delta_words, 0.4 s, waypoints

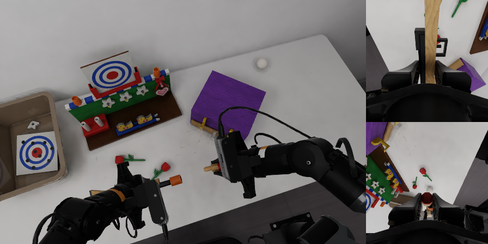R 85 563 120, -60 80 8, 22 26 -94, 19. L -91 601 76, 33 88 33, -29 -24 93, 23. Camera 767, 0 92 39, 100 0 0

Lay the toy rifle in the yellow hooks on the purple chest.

R left 24 down 7 near 9 tipnear 1 ccw 4 close 19 L right 3 up 6 away 1 tipaway 1 tipright 1 close 23
